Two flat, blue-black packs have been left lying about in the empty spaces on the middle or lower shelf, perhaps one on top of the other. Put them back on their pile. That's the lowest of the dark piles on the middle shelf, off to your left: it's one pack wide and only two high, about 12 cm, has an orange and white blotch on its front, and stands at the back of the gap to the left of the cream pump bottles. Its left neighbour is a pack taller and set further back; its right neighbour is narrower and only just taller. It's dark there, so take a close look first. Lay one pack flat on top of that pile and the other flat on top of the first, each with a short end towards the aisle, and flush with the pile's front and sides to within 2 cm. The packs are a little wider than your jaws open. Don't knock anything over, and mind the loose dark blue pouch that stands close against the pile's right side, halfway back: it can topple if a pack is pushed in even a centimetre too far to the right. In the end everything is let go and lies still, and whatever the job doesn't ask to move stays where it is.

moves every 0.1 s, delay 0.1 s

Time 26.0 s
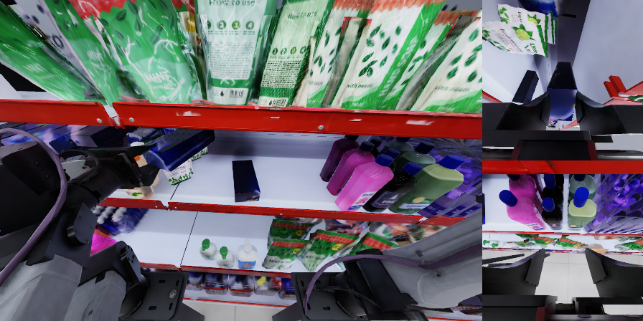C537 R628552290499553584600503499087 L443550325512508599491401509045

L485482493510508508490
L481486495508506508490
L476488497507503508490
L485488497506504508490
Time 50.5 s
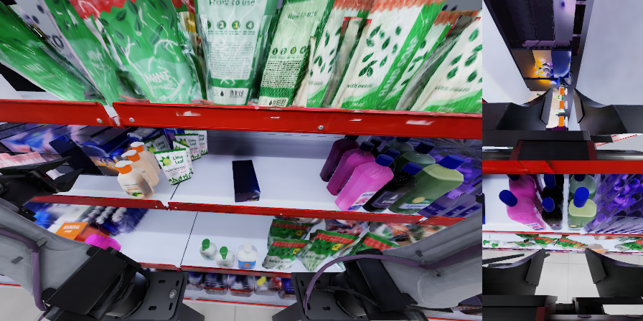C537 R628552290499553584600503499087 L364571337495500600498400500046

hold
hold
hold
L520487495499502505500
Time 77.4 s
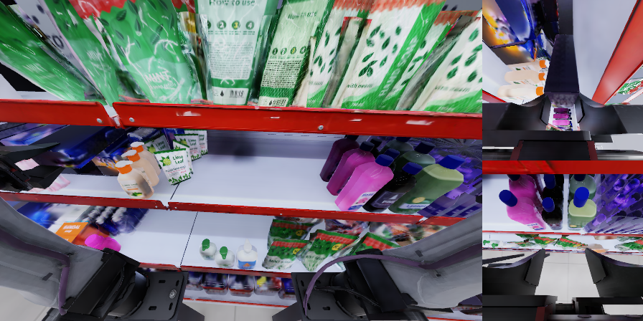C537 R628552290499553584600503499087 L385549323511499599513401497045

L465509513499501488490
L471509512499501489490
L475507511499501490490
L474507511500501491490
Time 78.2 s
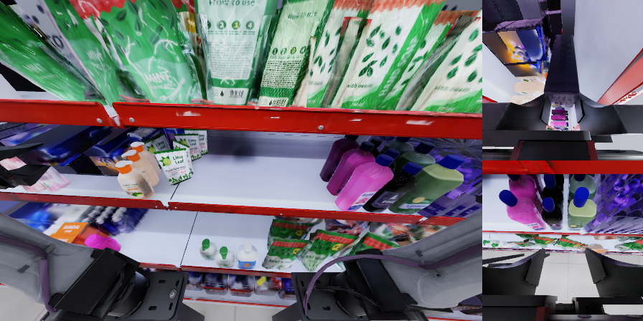C537 R628552290499553584600503499087 L370552327512498599507400497045

L484509508499500491490
L485511508499500489490
L485510508499500490490
L487508508499500491490
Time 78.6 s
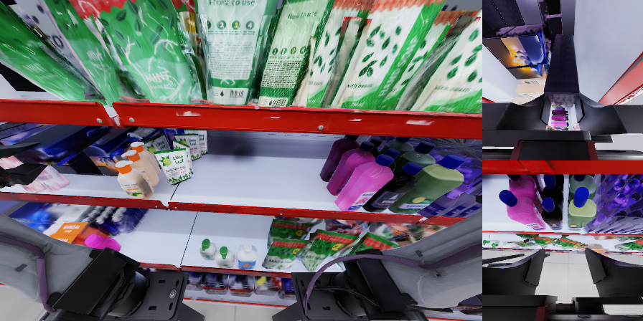C537 R628552290499553584600503499087 L367552328512497599506400497045

L489506507499500492490
L492506507499500492490
L493507506499500492490
L493507506499500492490
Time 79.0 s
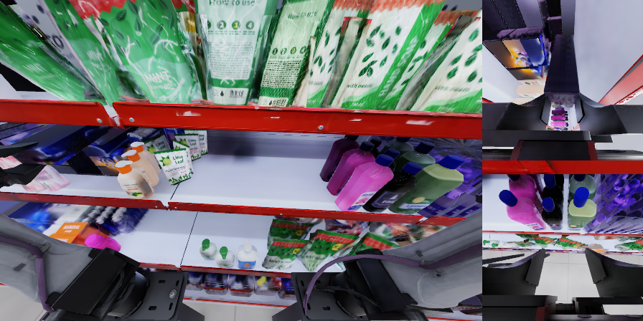C537 R628552290499553584600503499087 L366552328512497599506400497045

L493507506499500492490
L493507506499500492490
L493507506499500492490
L493507506499500492490
L493508506499500492490
L493508506499500492490
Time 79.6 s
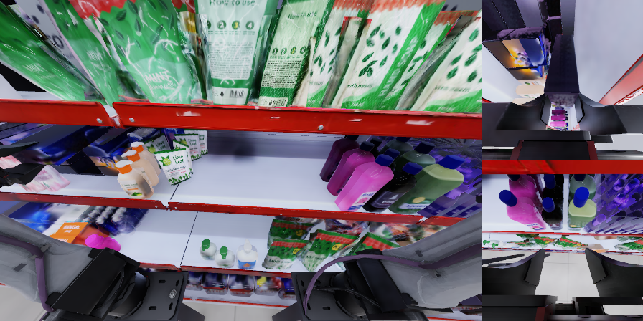C537 R628552290499553584600503499087 L366552328512497599506400496045

L493508506499500492490
L493507506499500492490
L493507506499500492490
L493507506499500492490
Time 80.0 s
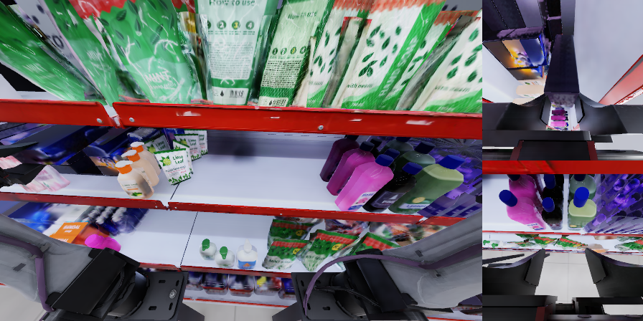C537 R628552290499553584600503499087 L366552328512497599506400496045

L493507506499500492490
L493507506499500492490
L493508506499500492490
L493508506499500492490
L493508506499500492490
L493507506499500492490
L493507506499500492490
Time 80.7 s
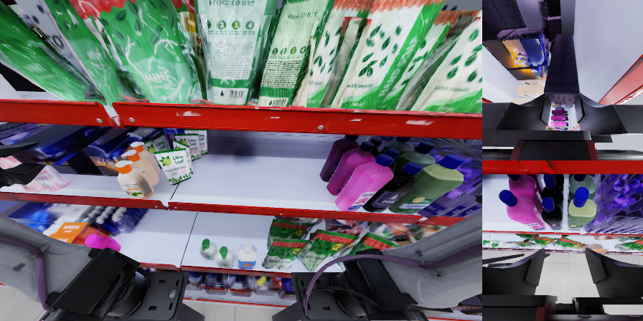C537 R628552290499553584600503499087 L365552328512497599506400496045

L493507506499500492490
L493507506499500492490
L493507506499500492490
L493508506499500492490
L492508509498500491490
L491508511498501492490
L491507512497501492490
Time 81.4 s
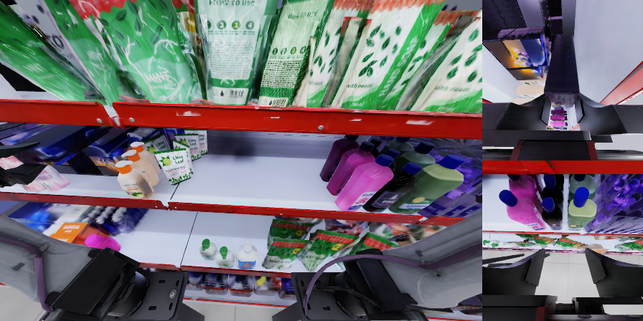C537 R628552290499553584600503499087 L365553329513497599504400497045

L490509512497501493490
L491511510497500492490
L492511511497500493490
L492511512497500493490
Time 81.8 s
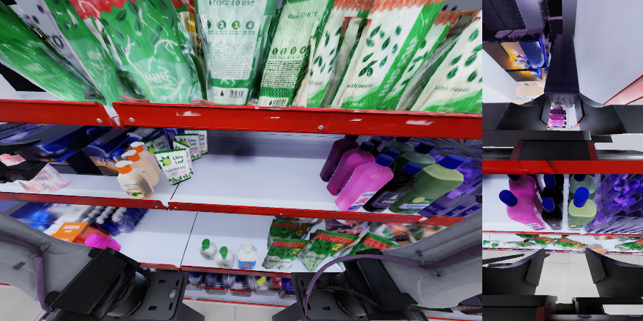C537 R628552290499553584600503499087 L364552331515498599503400498045

L493511513498500494490
L494511513498500494490
L494511512498500494490
L494509512498500495490
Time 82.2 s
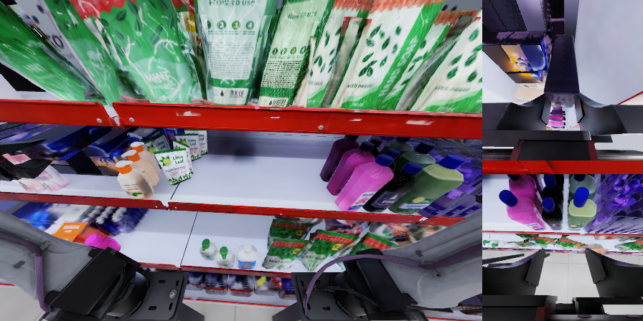C537 R628552290499553584600503499087 L363553334515499599502400498045

L494507513499501496490
L495508512499501495490
L495509512498501495490
L496507512499501496490
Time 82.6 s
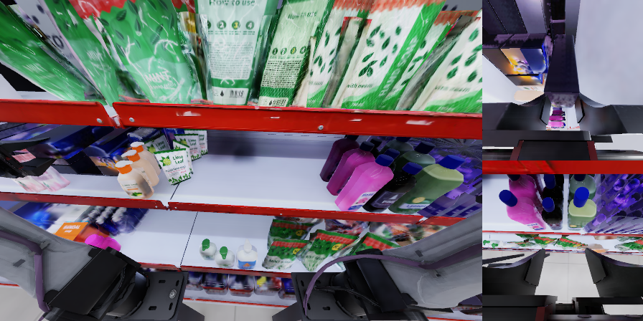C537 R628552290499553584600503499087 L362554337516499599501400499045

L495505512499501496490
L495506513499501496490
L496507513499501496490
L496506513499501496490
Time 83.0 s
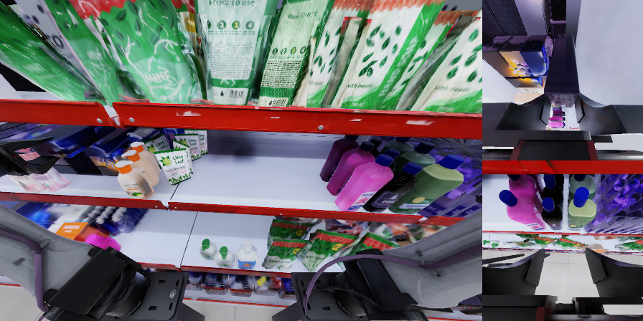C537 R628552290499553584600503499087 L362554340516499599501400499045

L496505513499501496490
L495505512498501496490
L495505512498501496490
L495506511498501495490
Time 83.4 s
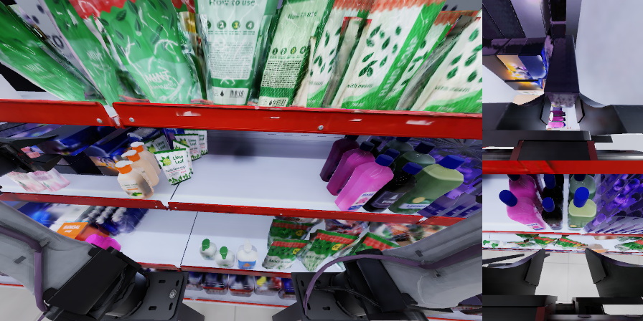C537 R628552290499553584600503499087 L362554343517499598501400498045

L496509512498501495490
L497510513498501495490
L497510513498501495490
L497508513498501496490
